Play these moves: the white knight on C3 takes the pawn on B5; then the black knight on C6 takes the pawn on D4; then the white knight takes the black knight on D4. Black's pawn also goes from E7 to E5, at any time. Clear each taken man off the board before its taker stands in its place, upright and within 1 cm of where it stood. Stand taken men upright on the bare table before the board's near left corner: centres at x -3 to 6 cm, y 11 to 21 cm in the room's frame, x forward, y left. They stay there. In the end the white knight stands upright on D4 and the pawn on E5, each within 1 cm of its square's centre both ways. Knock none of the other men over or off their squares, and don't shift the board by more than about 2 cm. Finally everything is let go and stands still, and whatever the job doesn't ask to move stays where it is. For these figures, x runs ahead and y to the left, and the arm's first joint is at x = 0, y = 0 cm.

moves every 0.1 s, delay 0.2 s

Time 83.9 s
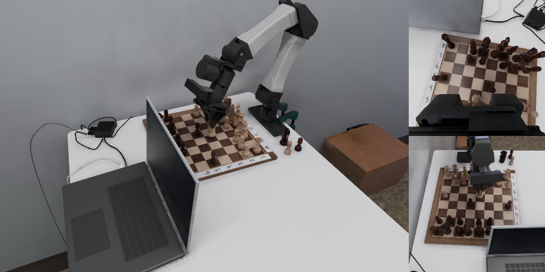C538 R507646448460589477447498585017

R494501496
R497502497
R498502498
R499503498
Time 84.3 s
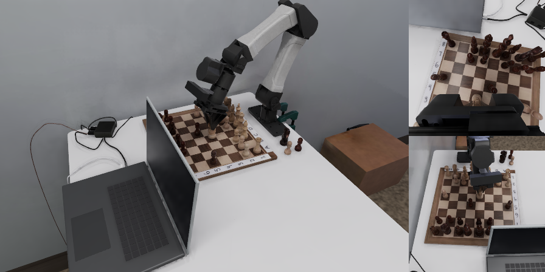C538 R506646447458588476447499585017

R499503498
R500503498
R500503499
hold
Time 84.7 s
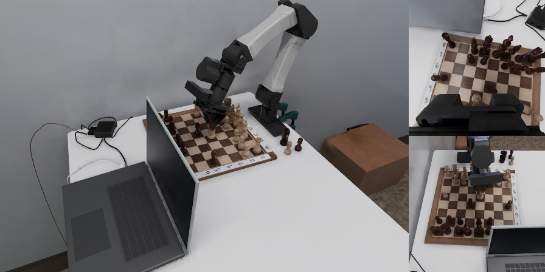C538 R506646447459587475447499585017

hold
hold
hold
hold
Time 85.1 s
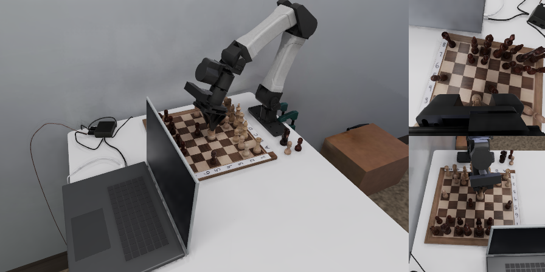C538 R506646447459588474447500585017

R500499500500500500514
R500499500501500500513
R501492500501500500512
R501485501
R504468503
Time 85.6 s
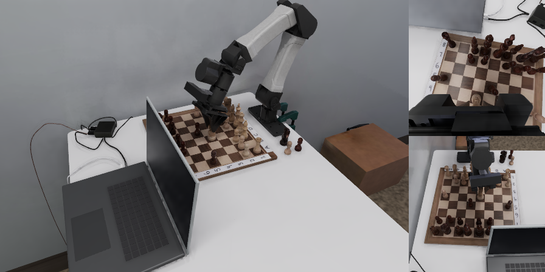C538 R506646447459588474447500585031

R505451504
R508444506
R513447509
R518463512501500499540
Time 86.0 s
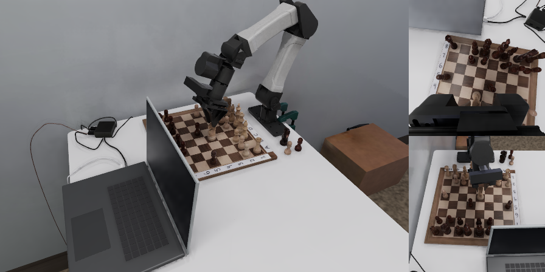C538 R506639447459588474447500585028

R519477512502500497540
R515487509502499496534
R511491506502499497512
R506491503
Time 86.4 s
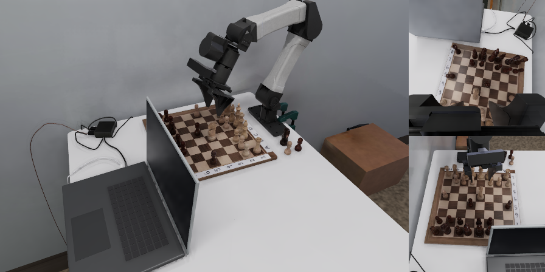C538 R509628449459587474447500585073

R503491502
R502490501
R501490500
R500491500
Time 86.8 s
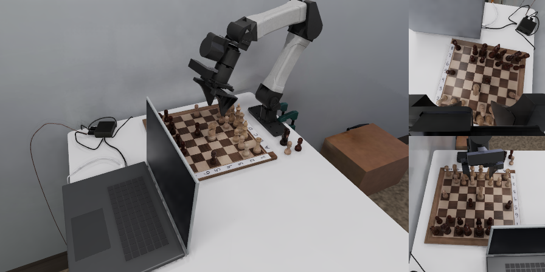C538 R510628450461589475447500585073

R500494500
R501497500
hold
hold
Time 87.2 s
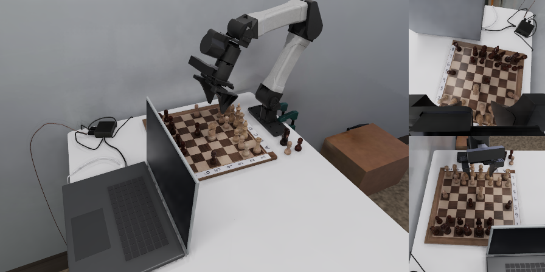C538 R510626450460588475447500585073

hold
hold
hold
hold
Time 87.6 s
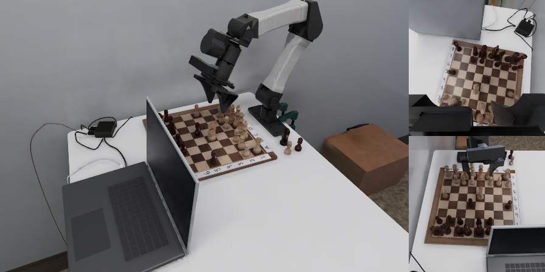C538 R510626450460588475447500585073

hold
hold
hold
hold
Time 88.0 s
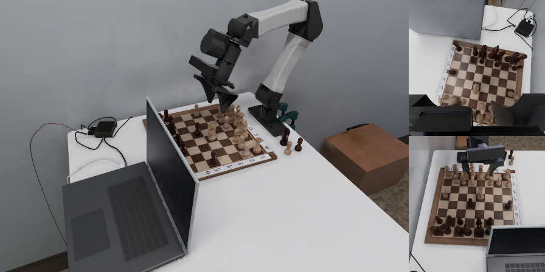C538 R510626450460588475447500585073

hold
hold
hold
hold
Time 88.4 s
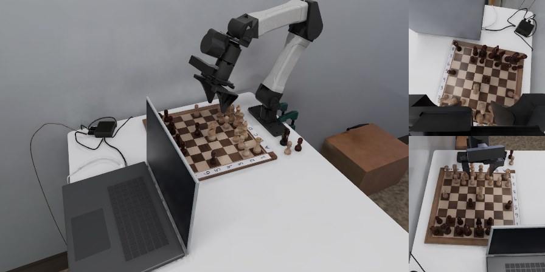C538 R510626450460588475447500585073

done
